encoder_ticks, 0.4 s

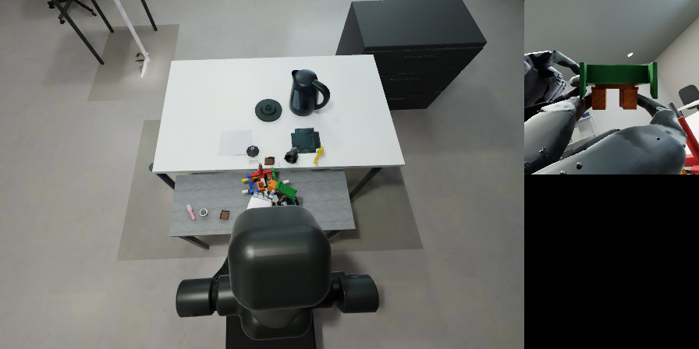R joints 3 -7 29 -25 49 -2 -28, 370 -45 149, 48 65 58, 87 -30 -38, 39, tips -1 96 168, -4 156 182, -10 98 117, -31 99 119, -48 100 120. L joints -2 3 -35 -30 106 5 10, 356 -9 191, 87 -33 -37, 24 -36 90, 13, tips -6 115 157, -7 156 166, 8 110 110, 33 113 109, 41 114 111. Camera 40 24 1092, 40 1 -92, -2 -100 -2
2082,1969,2374,1765,2610,2027,1728,39,-1,96,168,-4,156,182,-10,98,117,-31,99,119,-48,100,120,2022,2086,1650,1712,3252,2100,2157,13,-6,115,157,-7,156,166,8,110,110,33,113,109,41,114,111

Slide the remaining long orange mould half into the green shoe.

2104,1998,2380,1744,2568,2029,1672,0,-2,95,168,-4,156,182,-10,98,117,-31,99,119,-48,100,120,2025,2083,1649,1711,3264,2104,2156,0,-6,115,157,-7,156,166,8,110,110,33,113,109,41,114,111
